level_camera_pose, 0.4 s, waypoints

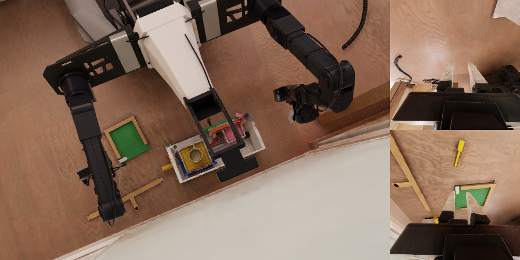R -342 1385 66, -4 100 8, -40 -9 91, 23. L 335 1275 330, -10 96 26, -98 -4 -21, 29. Camera 1494, 0 99 15, 100 0 0
R414846266496600508460491591023 L584819333490596526402496479029

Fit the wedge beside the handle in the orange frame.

R399861261498600499482500598023
